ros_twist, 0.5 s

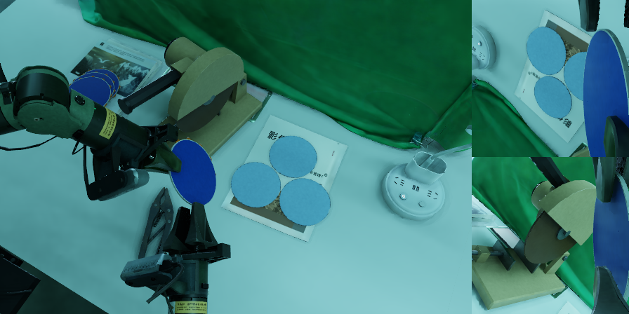R 255 -98 240, 86 52 4, 39 -69 60, 25. L 298 -40 284, 31 -52 -79, -40 69 -61, 3. Camera 106 -265 829, 41 23 -88, 50 -87 1

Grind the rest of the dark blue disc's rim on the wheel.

right_twist: {linear: {x: 0.026, y: 0.014, z: 0.000}, angular: {x: 0.00, y: 0.00, z: 0.01}}
right_gripper: {position: 0.022}
left_twist: {linear: {x: 0.000, y: 0.000, z: 0.000}, angular: {x: 0.00, y: 0.00, z: 0.00}}
left_gripper: {position: 0.000}
